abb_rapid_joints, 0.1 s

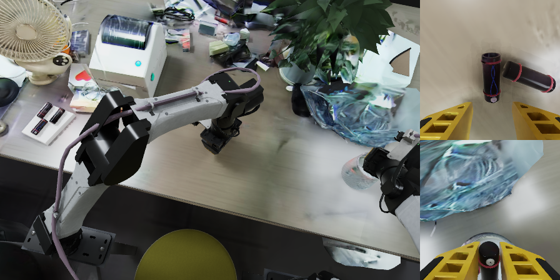R joints -22 82 42 -3 0 -1, 361 -442 109, 69 -27 -67, -36 -93 1, 17. L joints -42 134 114 -68 0 -106, 342 -13 37, 3 -2 -100, 89 -45 3, 38. Camera 24 -7 698, 43 3 -90, 20 -98 7
T_ROB_R: MoveAbsJ [-22.0,81.7,42.3,-2.9,0.4,-0.6], vmax, fine, tool0;
T_ROB_R: g_MoveTo 17.3;
T_ROB_L: MoveAbsJ [-42.4,134.1,113.9,-67.9,0.4,-105.8], vmax, fine, tool0;
T_ROB_L: g_MoveTo 37.6;

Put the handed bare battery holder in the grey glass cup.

T_ROB_R: MoveAbsJ [-22.0,83.6,42.6,-3.1,-0.2,-0.6], vmax, fine, tool0;
T_ROB_R: g_MoveTo 3.7;
T_ROB_L: MoveAbsJ [-42.4,135.3,112.7,-67.2,0.6,-105.7], vmax, fine, tool0;
T_ROB_L: g_MoveTo 38.5;
